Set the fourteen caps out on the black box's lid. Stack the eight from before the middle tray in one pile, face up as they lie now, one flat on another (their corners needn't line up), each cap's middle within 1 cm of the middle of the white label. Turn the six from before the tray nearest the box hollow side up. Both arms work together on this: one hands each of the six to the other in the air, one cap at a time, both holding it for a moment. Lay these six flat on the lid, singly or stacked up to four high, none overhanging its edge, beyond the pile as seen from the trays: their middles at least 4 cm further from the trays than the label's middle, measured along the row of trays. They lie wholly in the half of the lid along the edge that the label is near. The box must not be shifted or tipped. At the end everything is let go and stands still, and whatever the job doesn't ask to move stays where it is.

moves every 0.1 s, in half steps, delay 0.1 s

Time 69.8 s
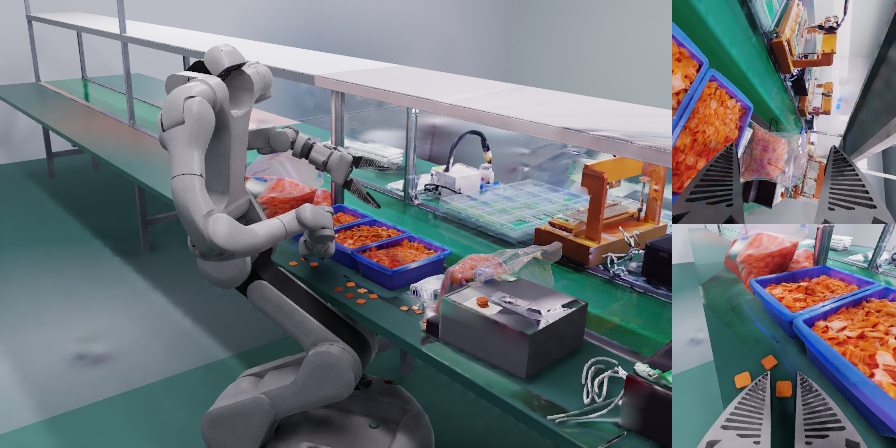C520 R480712759492561579599499511031e421652639 L535653750588534466532406489119e376620795

hold
hold
hold
R499504498
R499508498
R499512498
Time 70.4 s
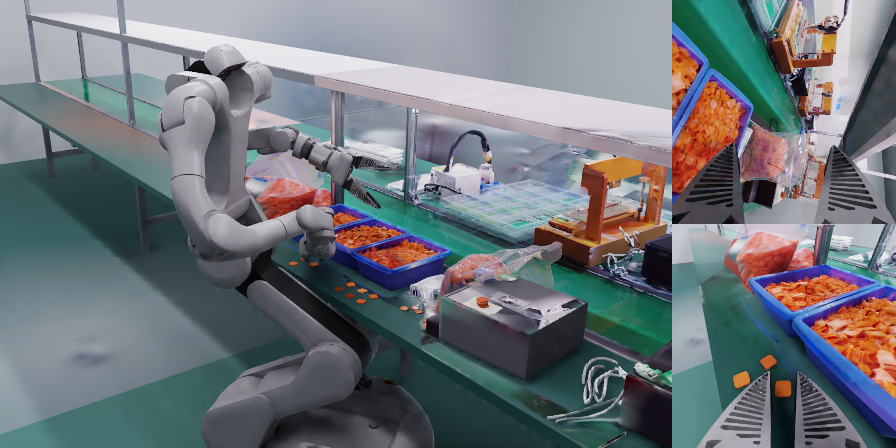C520 R480712759492561579599499511031e421652640 L535653750588534466532406489119e376620795

R497512499
R500508500
R501504502
R501502502
R500504500
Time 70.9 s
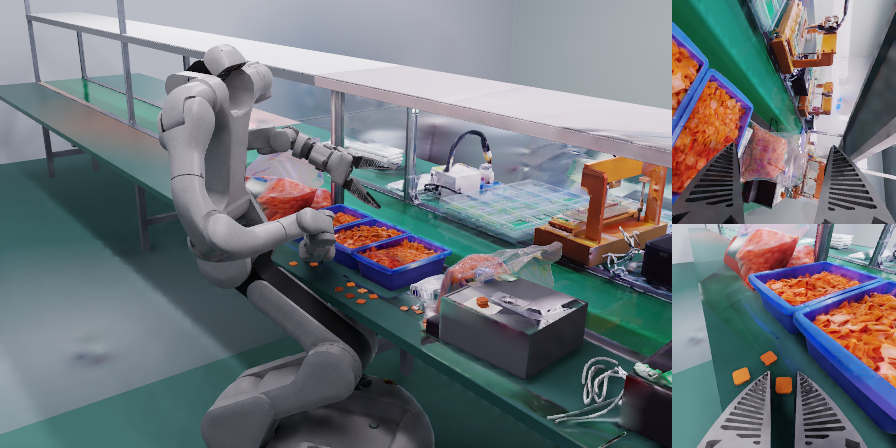C520 R480714759492561579599499511031e420652640 L535653750588534466532406489119e376620795

R500504500499498498495
R500502500498498501495
R500500500498500501494
R504500499500500500494
R502500499500500500495
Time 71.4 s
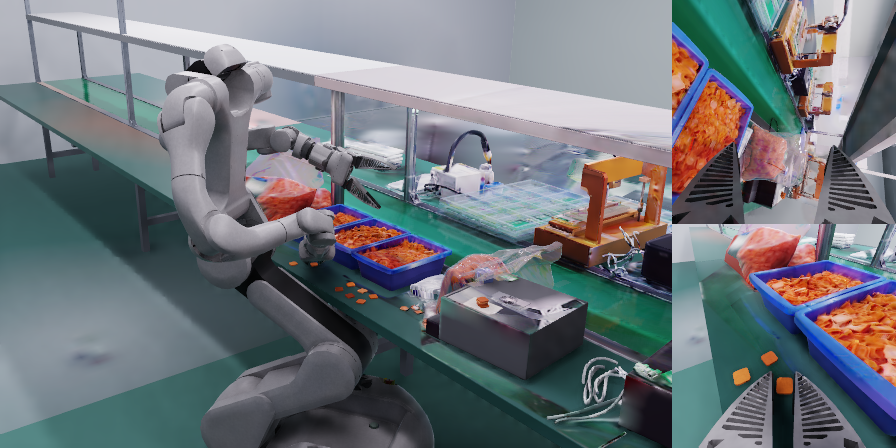C520 R479714759491561579599499512025e421652640 L535653750588534466532406489119e376620795

R501500497500500500494
R502500499500500500494
R502500499500500500494
R500500500500500500495
R500500500500500500495
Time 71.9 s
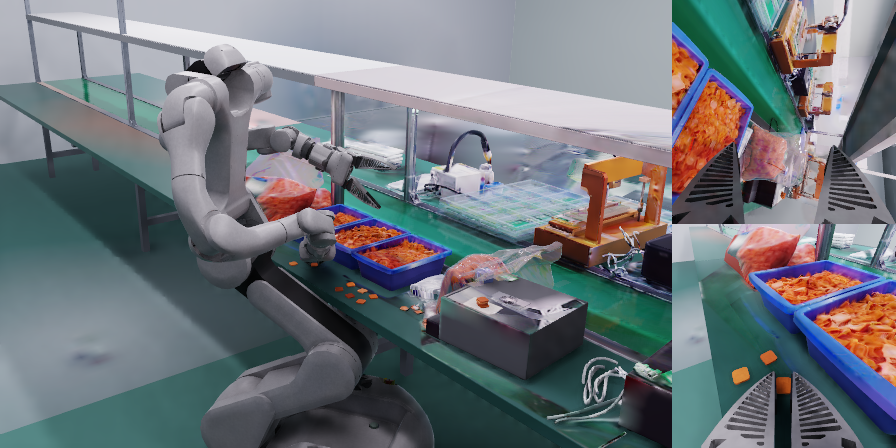C520 R480714759491561578599499512019e421652640 L535653750588534466532406489119e376620795

R500500500500500500507
hold
hold
hold
R498498501500500500514
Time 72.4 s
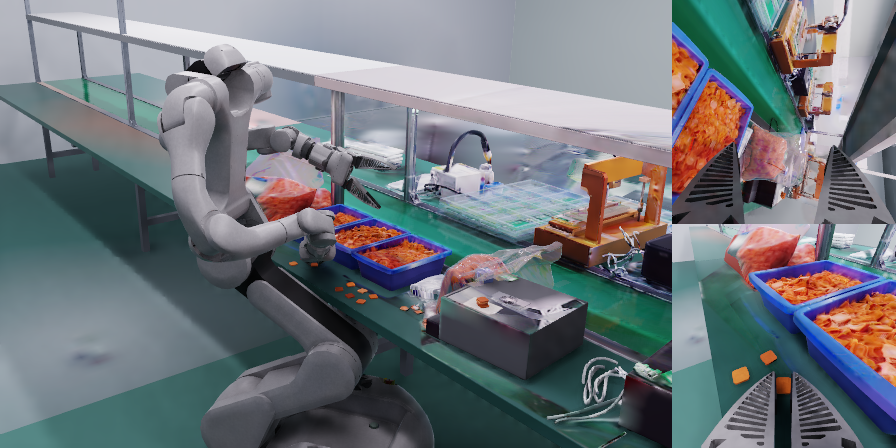C520 R480714759491561578599499512019e421652640 L535653750588534466532406489119e376620795

R498498501500500500513
R500498500500500500509
R500498500
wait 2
R500500500
R500502500
R500502500500500500495
R500502500500500500495
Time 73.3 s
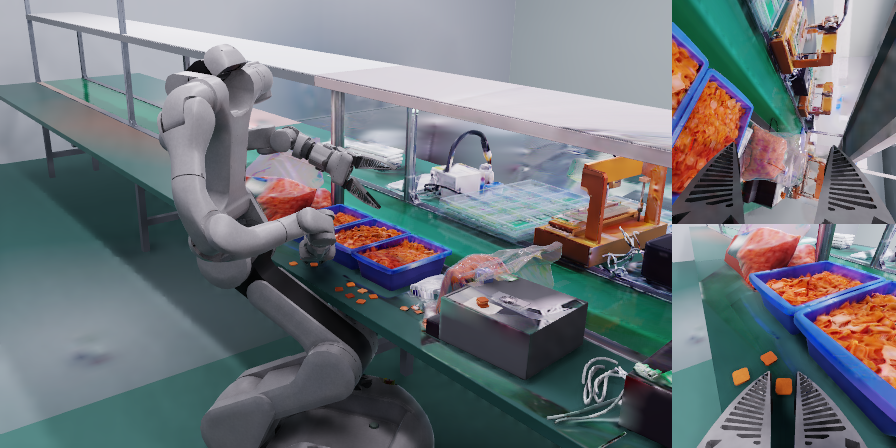C520 R480714759491561578599499512031e421652640 L535653750588534466532406489119e376620795

R500500500500500500494
R500500500500500500494
R500500500500500500494
R500500500500500500494
R500500500500500500494
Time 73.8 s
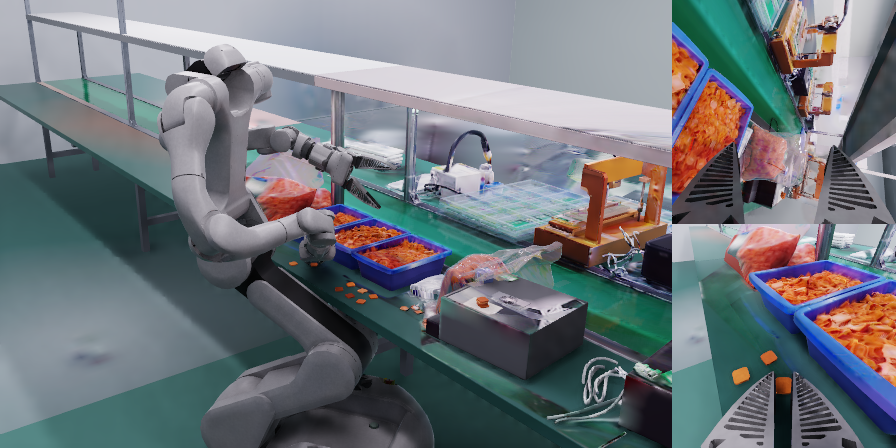C520 R480714759491562578599499512019e421652640 L535653750588534466532406489119e376620795

R500500500500500500494
R500500500500500500494
R500500500500500500495
R500500500500500500495
R500500500500500500507
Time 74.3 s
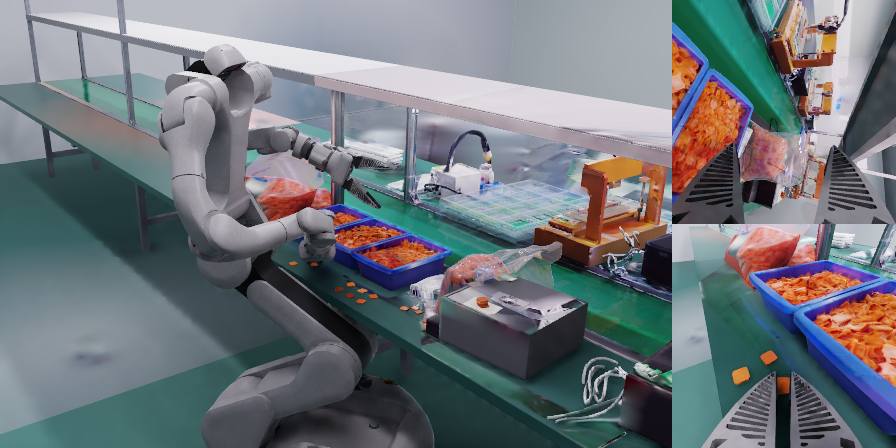C520 R480714759491561578599499512016e421652640 L535653750588534466532406489119e376620795

hold
hold
hold
R500494500500500500508
R497488499
R505468483500502500500
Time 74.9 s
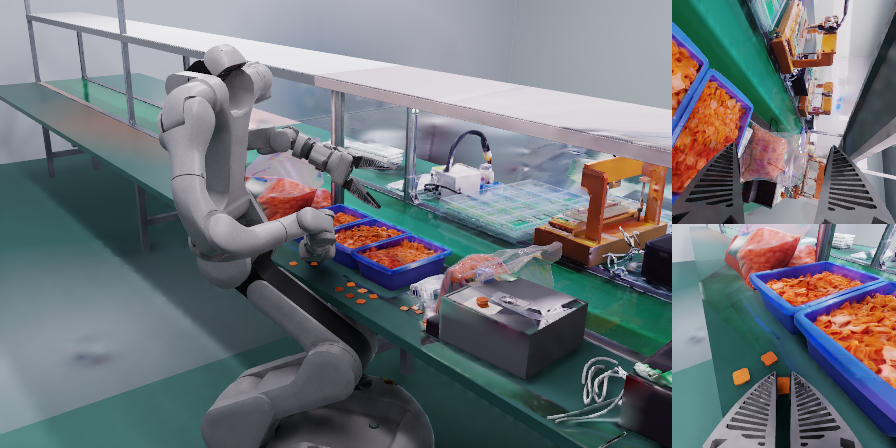C520 R479713759491561578599499512016e420651639 L535653750588534466532406489119e376620795

R514452469500506500500
R544444433500518500500
R563446405498530501500
R578456380499542503500
R582458373499550503500
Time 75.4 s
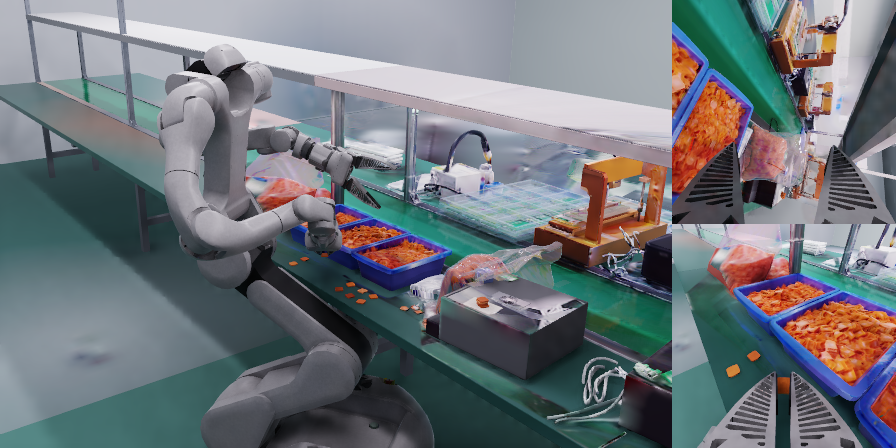C520 R493699742508561579600498492016e415647631 L535653750588534466532406489119e376620795

R582464368497552503500
R577466370499552504500e440488481
R579464372499554504500e449496495
R572468381500552506500
R577466379499552504500
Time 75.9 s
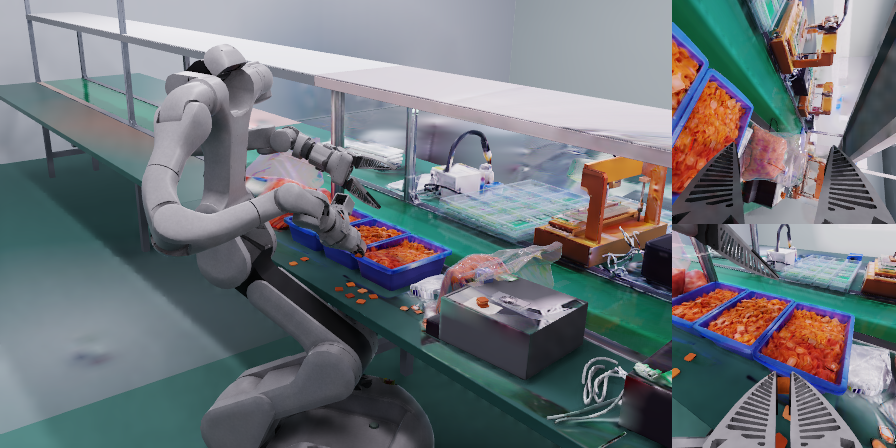C520 R515687712540561568587498451016e405644625 L535653750588534466532406489119e376620795

R583462377501552502500
R582460381501552502500
R584458380503554501500
R587454381503552501500
R588454383503550501500
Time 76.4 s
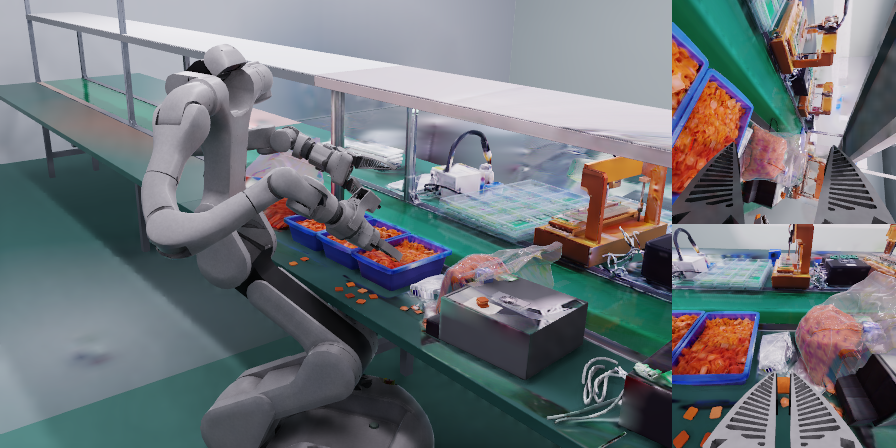C520 R540676676568562539551498414016e410647630 L535653750588534466532406489119e376620795

R595458385502542499500
R599466390502534499500
R606482381502520499500e572462463
R611494377501508497500e563440433
R610502369
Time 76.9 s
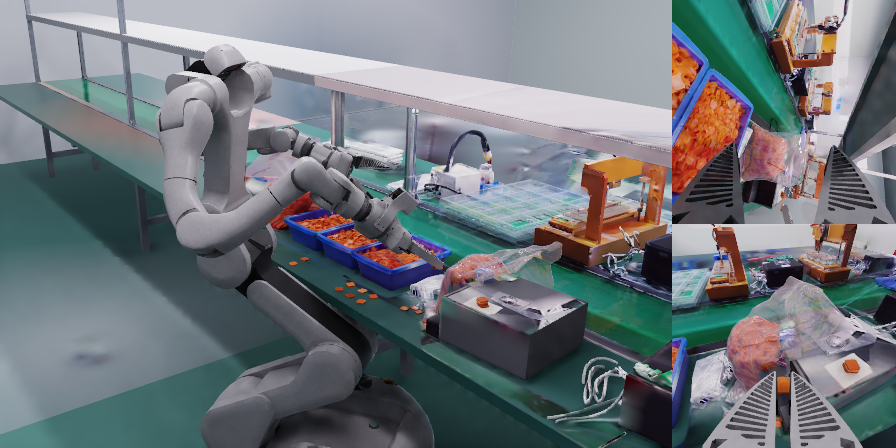C520 R562672651575562524530501405016e427647633 L535653750588534466532406489119e376620795

R608500374
R582502402
R558504430
R529514468
R512516487
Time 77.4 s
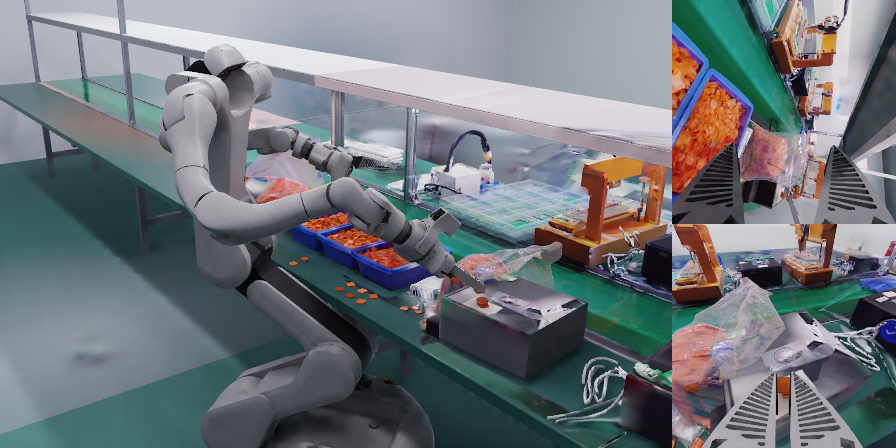C520 R581676629576561522528499404016e438636625 L535653750588534466532406489119e376620795

R504514499
R500510500
R499508503499500503517
R499508503499500503517
R499504498500500500510
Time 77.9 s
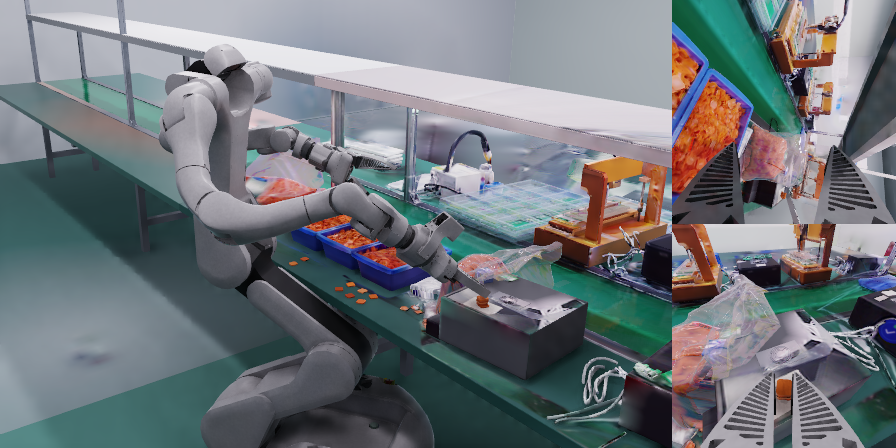C520 R582678629576562522529499404030e439636625 L535653750588534466532406489119e376620795

R499502496
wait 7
R502496499
R502492499
R495480504
R491468510
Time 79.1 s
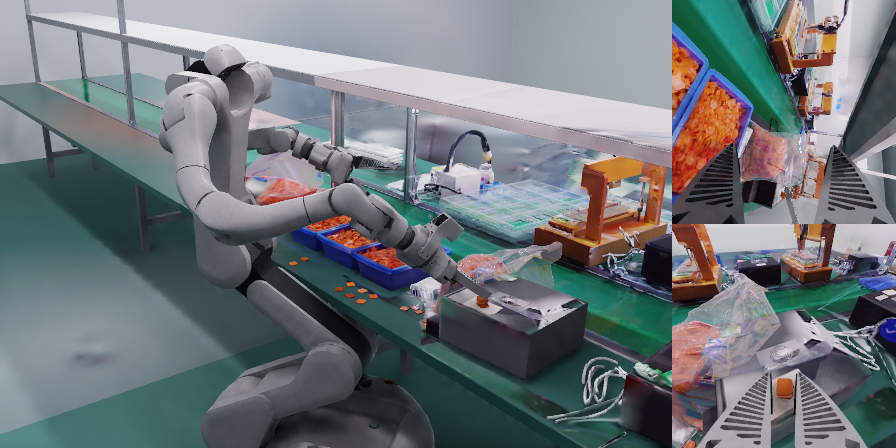C520 R582677629576561522529499404031e438637625 L535653750588534466532406489119e376620795

R467472538
R442480563
R411498596501486504500
R395508615501476504500
R386514615501466504500
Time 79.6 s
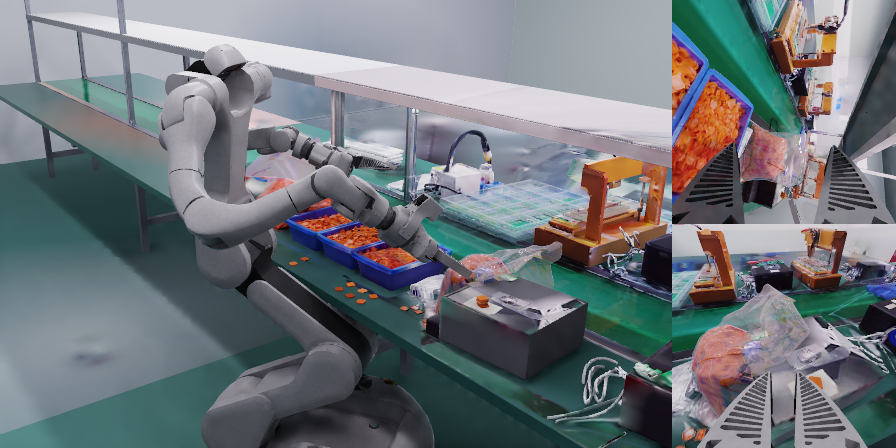C520 R570670642575560526533498406031e430639624 L535653750588534466532406489119e376620795

R385520618499456504500
R390526614499452503500
R391534616501452502500
R391542611500452500500
R391544611498452501500
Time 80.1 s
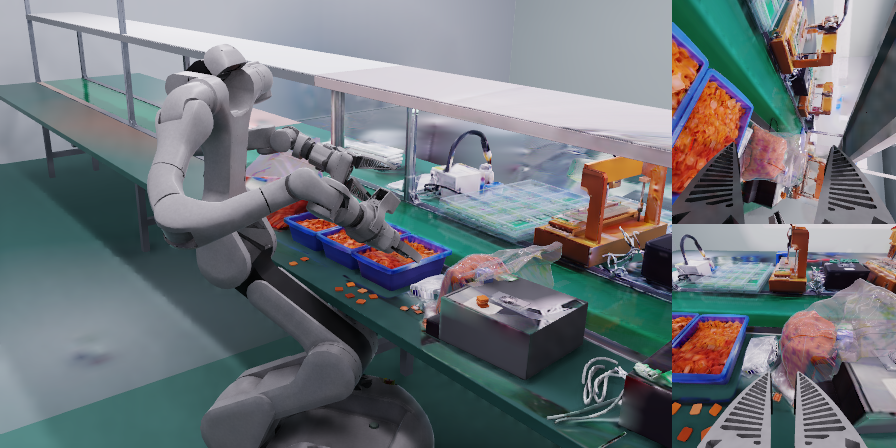C520 R543674672559561553567499426031e414638618 L535653750588534466532406489119e376620795

R394544613499452503500
R397540614500452500500
R402534612499452498500
R402532612500452500500
R404528611502452499500
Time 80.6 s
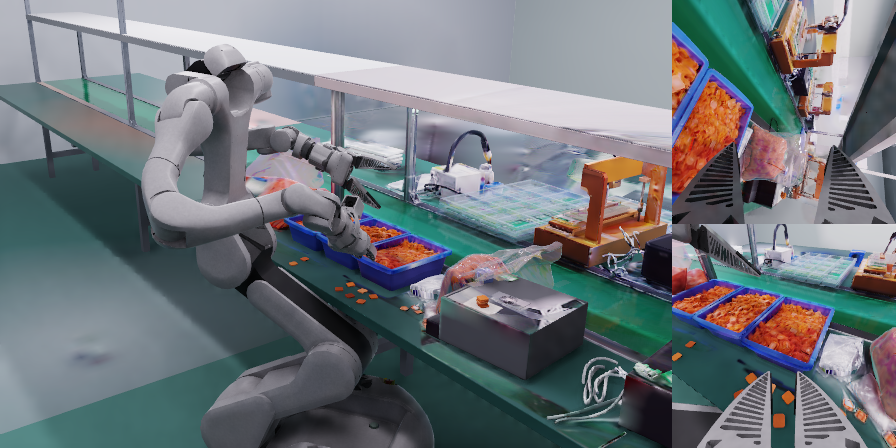C520 R512687703528562573594500465031e409637618 L535653750588534466532406489119e376620795

R407526614501452497500
R407528614501452497500
R408526616502452499500
R408526616502452499500
R411524617503450497500
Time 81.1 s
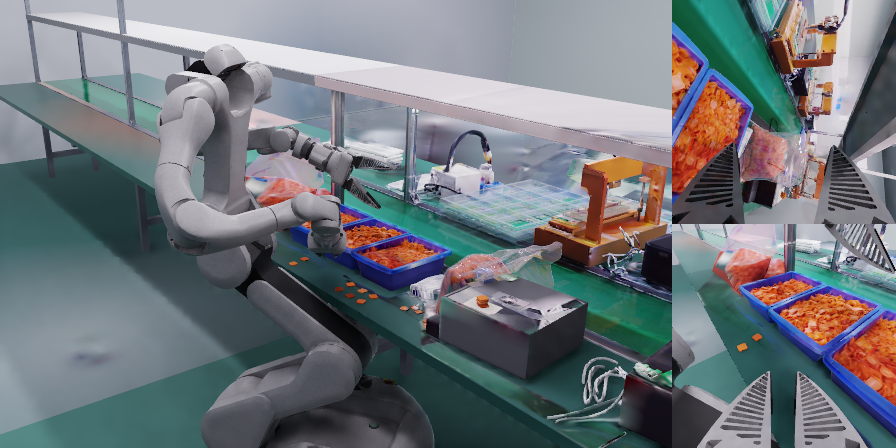C520 R488696729497562578600501503031e416643624 L535653750588534466532406489119e376620795

R411526617503452497500
R411526617501454497500
R425530604502464499500e562510548
R441534589502474499500e553504540
R479536554501488497500
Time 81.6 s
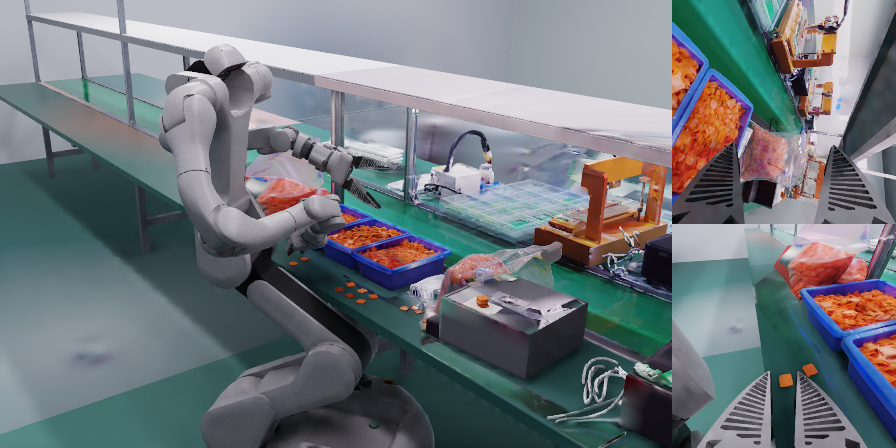C520 R464705756469562572592501540031e428649637 L535653750588534466532406489119e376620795

R495538534
R501528515
R496516508e517490494
R498508505e517488489
R508500499
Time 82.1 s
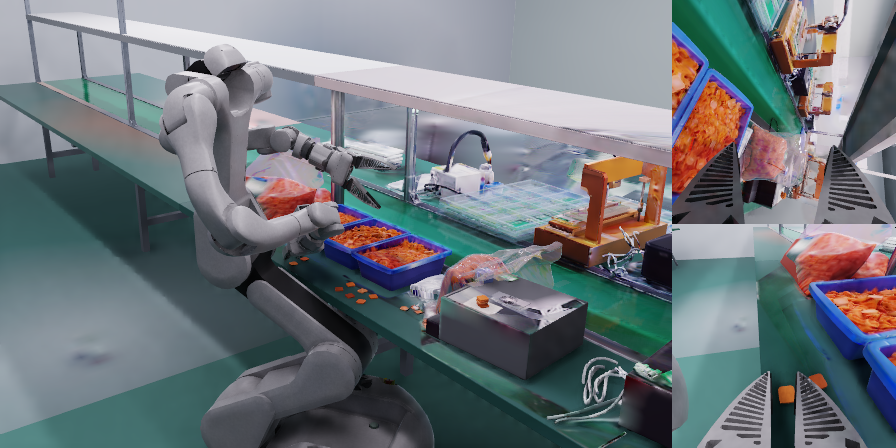C520 R462712762467562571590499543031e432649641 L535653750588534466532406489119e376620795

hold
hold
hold
R500504500
R502508499
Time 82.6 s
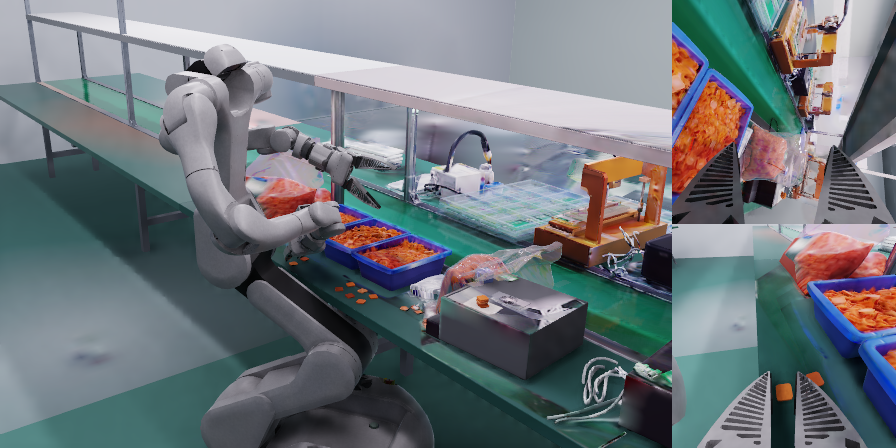C520 R463712761467562571590499543031e433648640 L535653750588534466532406489119e376620795

R500508500
R499506503e512492493
R499506503e516490490
R508502497
R504502499
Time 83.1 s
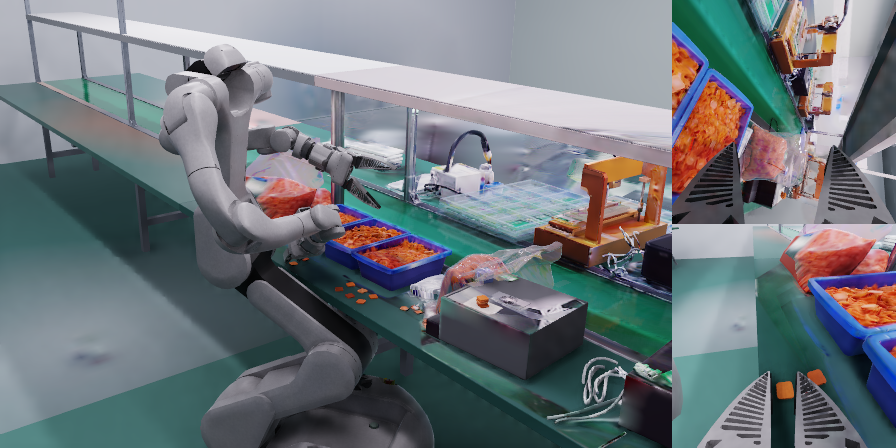C520 R463714762467562571590499543031e434647639 L535653750588534466532406489119e376620795

R500502500
R500502500500500500495
R498500501500500500495
R498500501500500500494
R500500500500500500494
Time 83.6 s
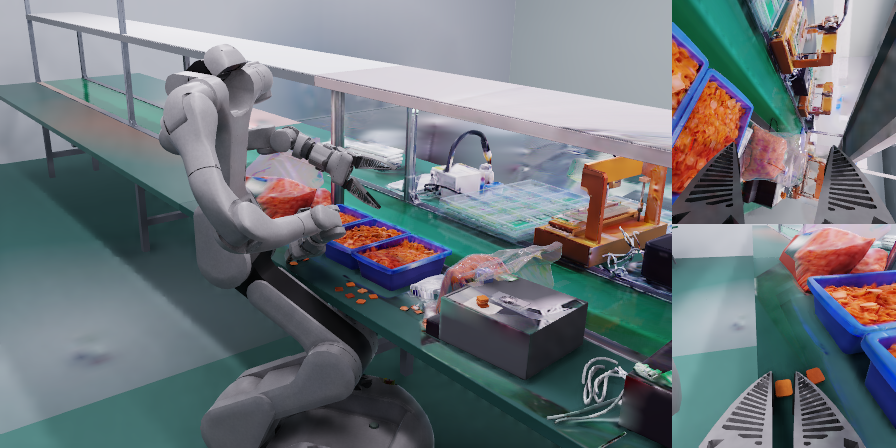C520 R463714761467562571590499543026e435647639 L535653750588534466532406489119e376620795

R500500500500500500494
R500500500500500500494
R500500500500500500494
R500500500500500500494
R500500500500500500494
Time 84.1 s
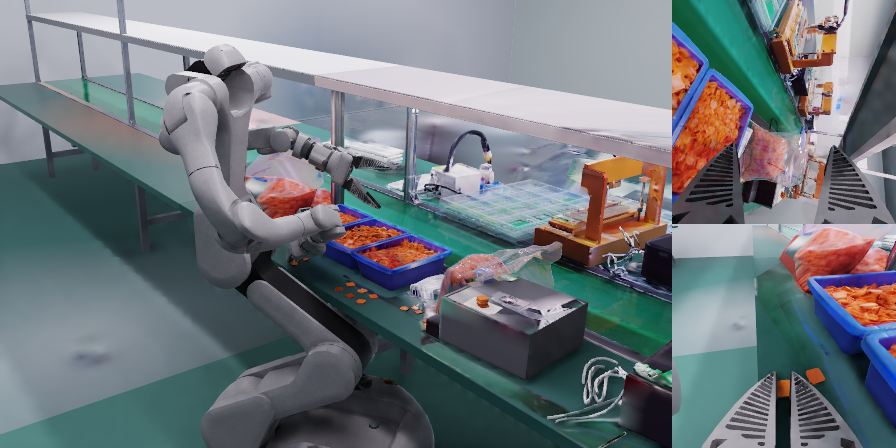C520 R463714761467562571590499543017e435647639 L535653750588534466532406489119e376620795

R500500500500500500495
R500500500500500500495
R500500500500500500507
hold
hold
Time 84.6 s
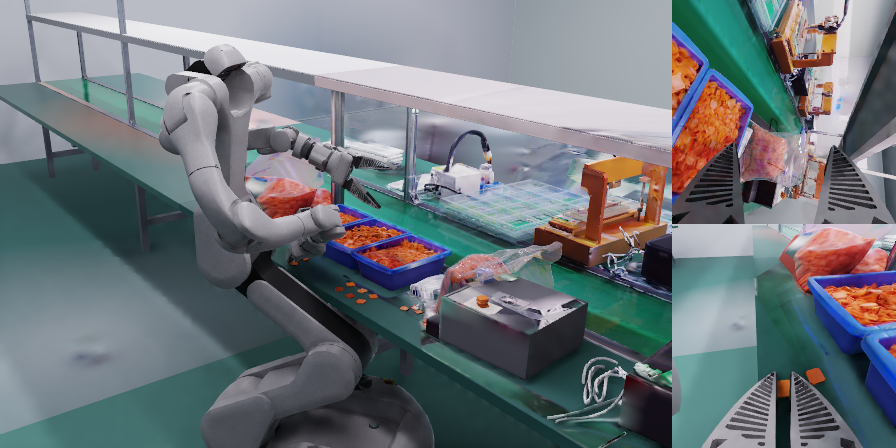C520 R463714761467562571590499543016e435647639 L535653750588534466532406489119e376620795

hold
R499494498500500500508
R499490498
R507472485
R516454473500504500500
R549446440500520500500
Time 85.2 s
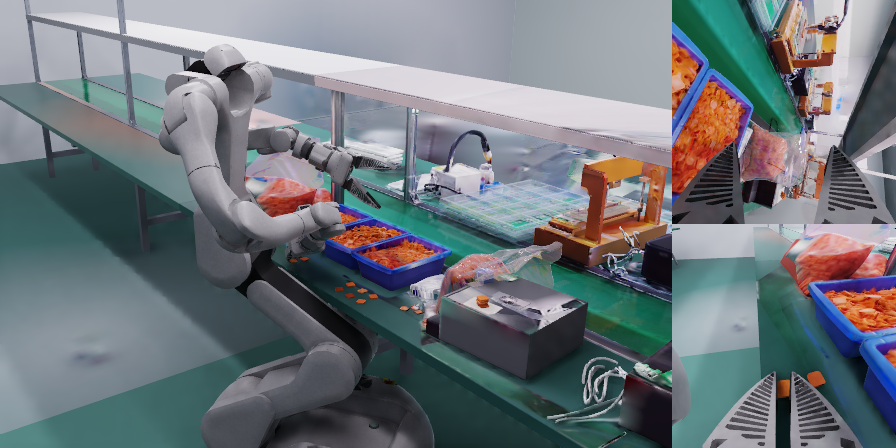C520 R464709760467561572591499542016e433645634 L535653750588534466532406489119e376620795

R571448413498532501500e465462421
R592458388498546501500e441456413
R605460377497556499500
R598468371496560501500
R592468373497560503500
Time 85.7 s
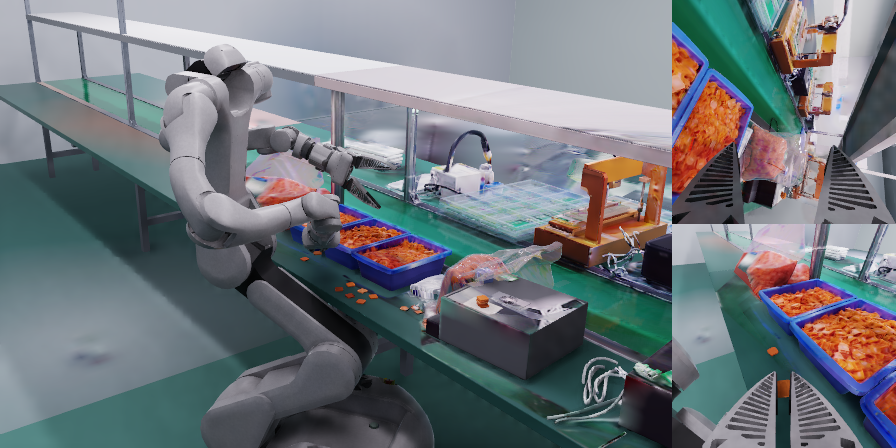C520 R488695735499560580600498502016e422635618 L535653750588534466532406489119e376620795

R592470373497560503500
R593470375497560503500e428462466
R593470375497560503500e439470477
R581476382499558504500
R584474380499558503500
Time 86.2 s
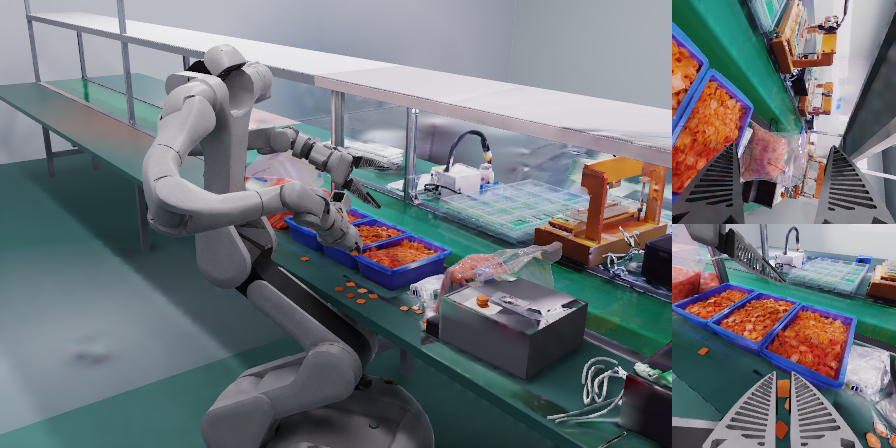C520 R513684707537560571589499455016e408627609 L535653750588534466532406489119e376620795

R591470380497560503500
R591468382497560503500e496508506
R593464381498558501500e511530517
R587474392501554504500
R592470390501554504500
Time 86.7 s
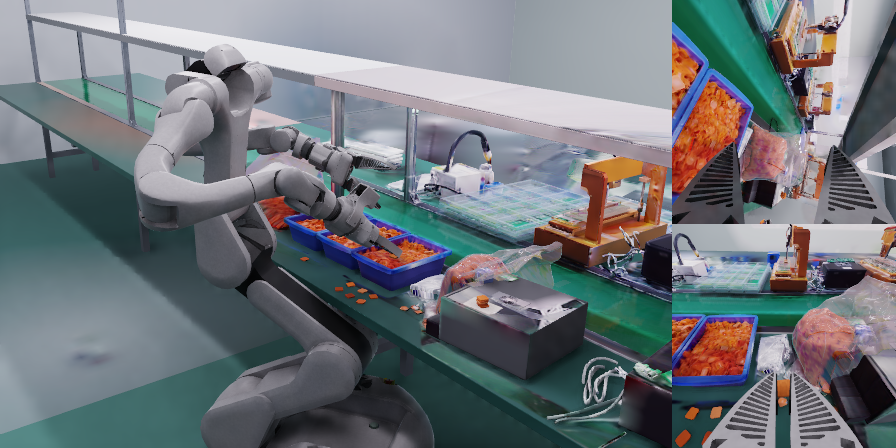C520 R540674674569562538549499413016e408626609 L535653750588534466532406489119e376620795

R603466391500542500500
R607470391499528498500
R613488389499516498500
R620496384499506498500e579494512
R617498388e581488513
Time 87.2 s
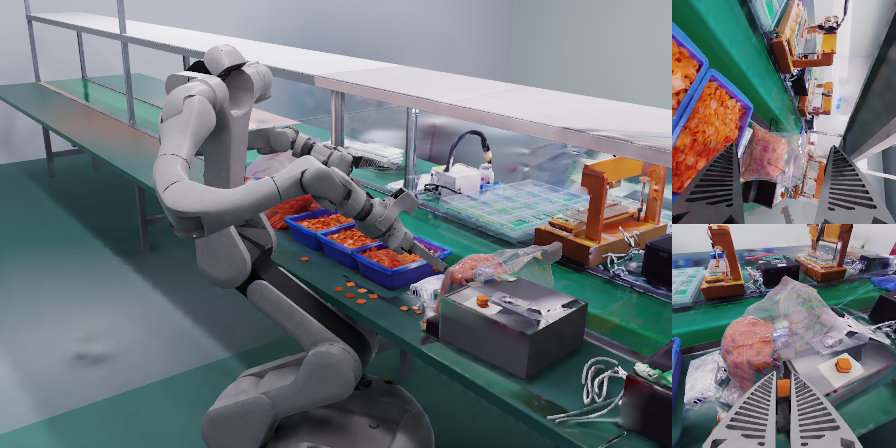C520 R566671645575563522529499404016e424629613 L535653750588534466532406489119e376620795

R609500397
R582504426
R558502449
R530512476
R512516491
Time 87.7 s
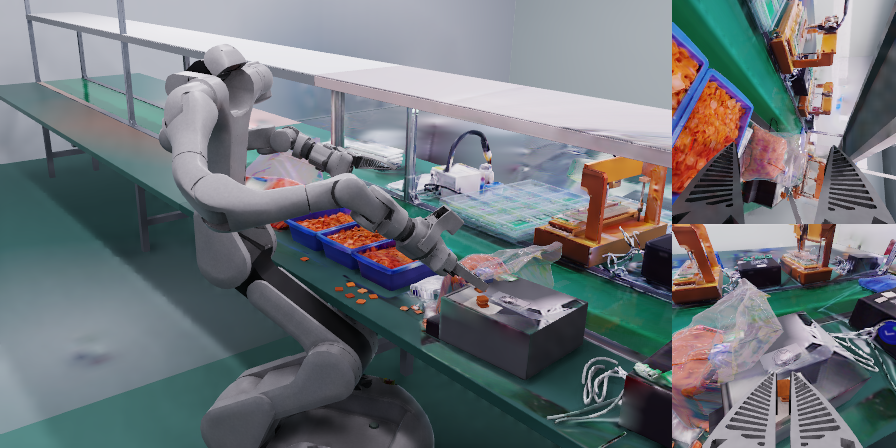C520 R582675629575562522528500404016e437627615 L535653750588534466532406489119e376620795

R504514501
R501512502
R499510503500500500516
R498508501500500500516
R498506501500500500511
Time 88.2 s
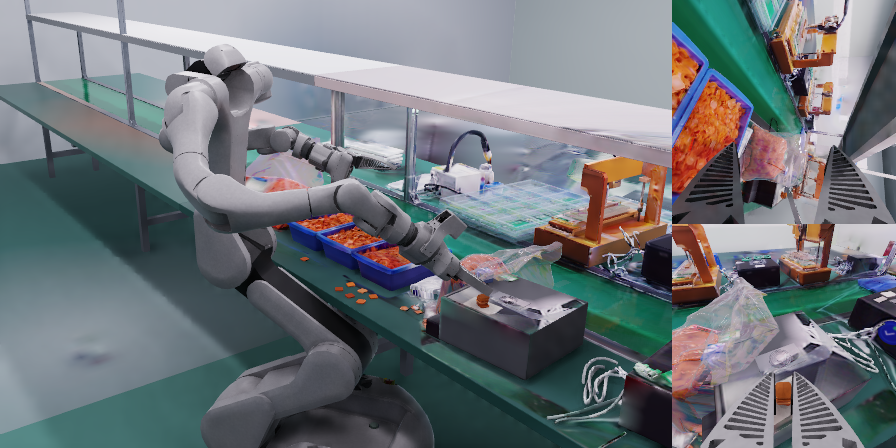C520 R583676629576562522528500404026e437627616 L535653750588534466532406489119e376620795

hold
hold
hold
hold
hold
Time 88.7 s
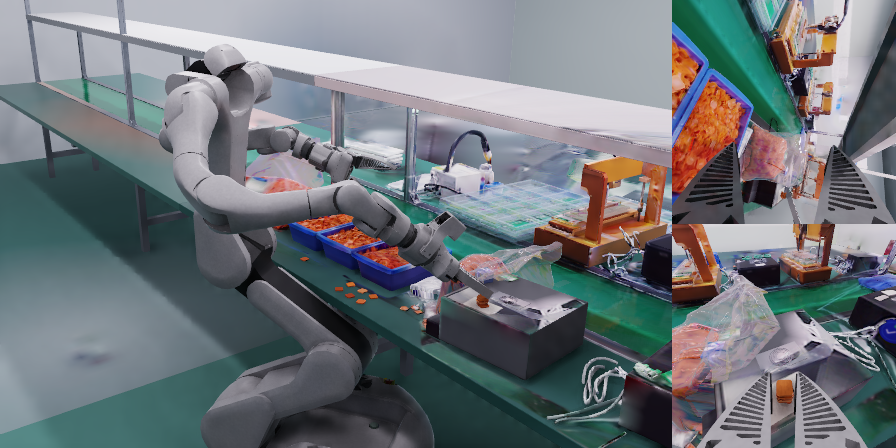C520 R583677629576562522528500404031e437627616 L535653750588534466532406489119e376620795

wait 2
R500496500
R500492500
R495480504
R490472508
R464472534
R438480558500498500500
